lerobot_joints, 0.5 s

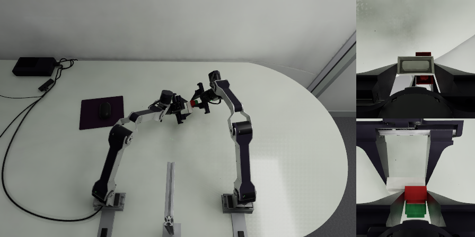R joints 10 137 114 -48 -35 84, 499 -96 104, 15 61 -78, 90 25 36, 31. L joints -29 135 88 11 26 44, 483 -69 81, 42 -74 -52, 89 25 38, 63. Camera -163 -13 1029, 52 0 -85, 2 -100 1
{"right_j1.pos": 9.8, "right_j2.pos": 137.0, "right_j3.pos": 113.7, "right_j4.pos": -48.2, "right_j5.pos": -35.3, "right_j6.pos": 84.2, "right_grip.pos": 36, "left_j1.pos": -29.4, "left_j2.pos": 134.7, "left_j3.pos": 88.4, "left_j4.pos": 10.8, "left_j5.pos": 25.8, "left_j6.pos": 43.7, "left_grip.pos": 72}

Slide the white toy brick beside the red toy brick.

{"right_j1.pos": 7.2, "right_j2.pos": 137.2, "right_j3.pos": 115.0, "right_j4.pos": -50.6, "right_j5.pos": -35.7, "right_j6.pos": 76.8, "right_grip.pos": 16, "left_j1.pos": -26.3, "left_j2.pos": 133.8, "left_j3.pos": 86.8, "left_j4.pos": 7.7, "left_j5.pos": 29.2, "left_j6.pos": 44.8, "left_grip.pos": 52}
